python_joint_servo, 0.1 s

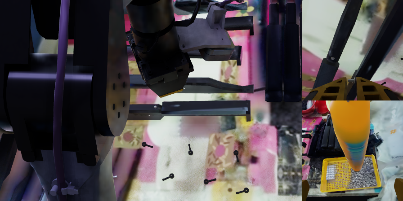R joints -40 40 64 -66 -33 -25, 191 -218 311, 83 0 -56, 0 -100 -1, 93. L joints -3 115 84 -60 -1 64, 367 157 54, -1 1 -100, -92 -39 1, 6. Camera -109 2 714, 55 22 -81, 12 -98 -18
right.servo_j([-0.707, 0.704, 1.118, -1.150, -0.572, -0.443])
right.gripper.move(0.093)
left.servo_j([-0.044, 2.004, 1.459, -1.040, -0.011, 1.125])
left.gripper.move(0.006)

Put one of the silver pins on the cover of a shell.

left.servo_j([-0.102, 2.090, 1.640, -1.125, -0.002, 1.177])
left.gripper.move(0.002)
